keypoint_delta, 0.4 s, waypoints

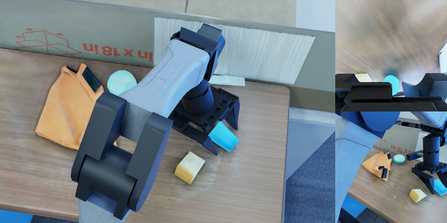R 113 804 297, 24 95 -20, 63 0 77, 67. Camera 823, 0 91 40, 100 0 0

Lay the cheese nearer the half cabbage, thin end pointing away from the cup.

R506441497492510524506495510
